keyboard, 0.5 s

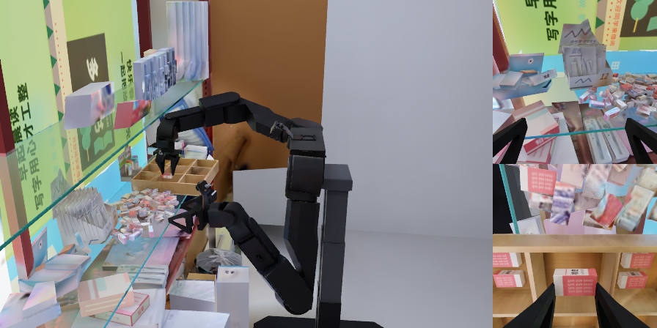R -317 727 1895, -3 100 -6, -99 -1 17, 38. L -207 664 1383, -97 9 24, 24 0 97, 99. Base. Camera 806, 0 34 94, 100 0 0

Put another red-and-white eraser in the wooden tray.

R> d1 f48 x4
